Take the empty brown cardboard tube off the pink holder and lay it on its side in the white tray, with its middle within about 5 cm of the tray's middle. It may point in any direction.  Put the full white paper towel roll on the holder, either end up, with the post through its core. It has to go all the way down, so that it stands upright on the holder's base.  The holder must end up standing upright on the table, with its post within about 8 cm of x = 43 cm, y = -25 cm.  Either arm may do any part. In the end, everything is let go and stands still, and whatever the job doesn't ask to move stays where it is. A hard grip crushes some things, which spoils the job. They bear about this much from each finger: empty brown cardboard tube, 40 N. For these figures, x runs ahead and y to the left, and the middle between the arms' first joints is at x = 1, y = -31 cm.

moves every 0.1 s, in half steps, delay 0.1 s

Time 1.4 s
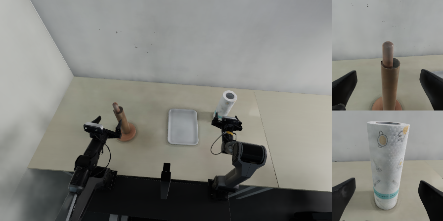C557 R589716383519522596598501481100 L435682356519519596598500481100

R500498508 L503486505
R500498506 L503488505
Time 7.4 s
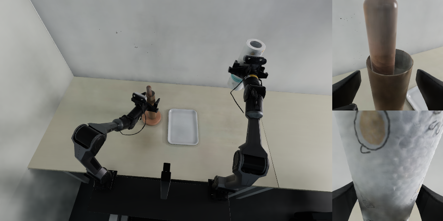C557 R592640407517523596598502482080 L482706404547522586588502452087

R501488498 L504588501
R501490498 L502558501
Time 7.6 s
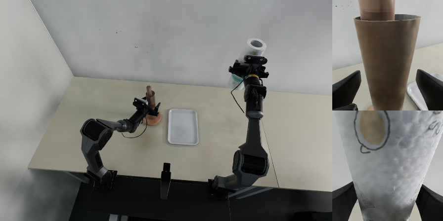C557 R592639407517523596598502482080 L482714404547521586588501452087

R502492500 L500536502
R500492498 L499516502
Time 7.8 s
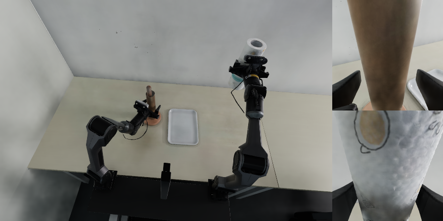C557 R593639407517522596598501482080 L483718405547521586588502452087

R500494498 L498506500
R500496498
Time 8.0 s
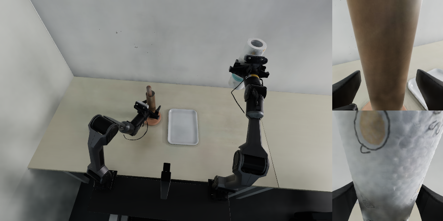C557 R593639407517522596598501482080 L483719405547520586588502452087

hold
hold
